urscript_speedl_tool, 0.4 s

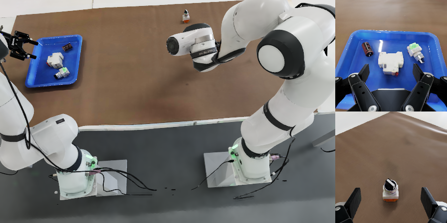R 202 852 813, 57 54 61, 73 1 -69, 88. L -668 853 755, 74 66 11, 14 0 -99, 85. Camera 967, -2 90 43, 100 2 0

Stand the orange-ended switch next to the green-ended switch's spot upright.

speedl(in_tool([0.000, -0.001, 0.000, 0.00, 0.00, 0.00]), a=5) # right
rq_move(1) # right
speedl(in_tool([0.000, 0.000, 0.000, 0.00, 0.00, 0.00]), a=5) # left
rq_move(9) # left
